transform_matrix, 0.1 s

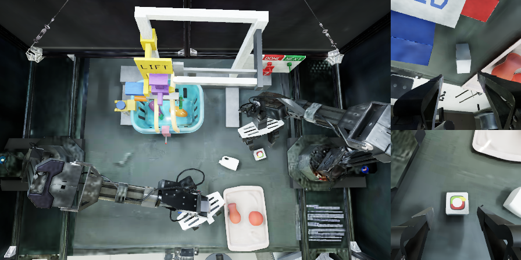R 60 -266 55, -58 -19 -79, -31 95 0, 59. L -180 -63 72, -34 -21 -92, 53 -85 0, 47. Camera 1 -1 899, 14 -3 -99, 0 -100 3
right matrix: -0.755 -0.305 -0.580 0.060 -0.240 0.952 -0.189 -0.266 0.610 -0.004 -0.793 0.055; gripper: 0.059
left matrix: 0.779 0.528 -0.338 -0.180 0.485 -0.849 -0.208 -0.063 -0.397 -0.002 -0.918 0.072; gripper: 0.047

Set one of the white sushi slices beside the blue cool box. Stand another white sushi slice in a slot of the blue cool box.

right matrix: -0.756 -0.308 -0.577 0.051 -0.244 0.951 -0.189 -0.268 0.608 -0.002 -0.794 0.039; gripper: 0.060
left matrix: 0.771 0.535 -0.344 -0.182 0.491 -0.845 -0.214 -0.072 -0.405 -0.004 -0.914 0.057; gripper: 0.048
